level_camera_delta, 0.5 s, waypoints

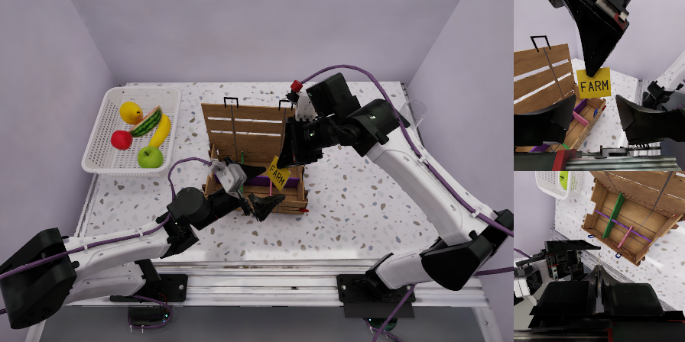R 58 577 354, -60 75 27, 79 50 35, 3. L 29 619 323, 85 -13 51, 50 -9 -86, 84. Camera 850, 0 87 50, 100 0 0

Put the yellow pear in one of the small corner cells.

R509507506504504496497 L476498491499498497501
